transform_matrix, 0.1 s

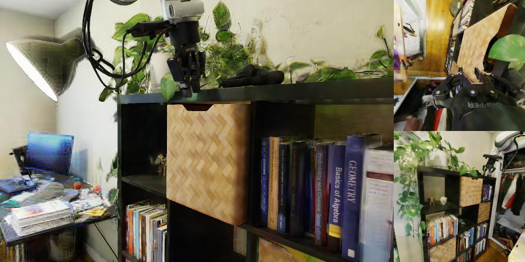R 495 23 357, 29 9 -95, 93 19 30, 39. Camera 16 -453 305, 72 69 -7, 69 -72 1
matrix: -0.203 0.935 0.292 0.495 0.979 0.185 0.087 0.023 0.027 0.303 -0.953 0.357; gripper: 0.039

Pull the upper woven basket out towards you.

matrix: -0.082 0.944 0.320 0.527 0.994 0.053 0.098 0.024 0.076 0.326 -0.942 0.365; gripper: 0.040
